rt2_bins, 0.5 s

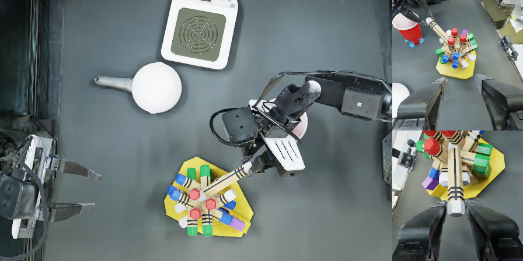R -13 -65 148, -58 45 -68, 81 33 -47, 22. L -52 200 257, -16 -83 -53, -98 19 0, 35. Camera 7 -5 863, 7 6 -100, 0 -100 -6

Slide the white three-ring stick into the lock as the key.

0 128 128 128 128 128 128 255 128 128 128 128 128 128 108
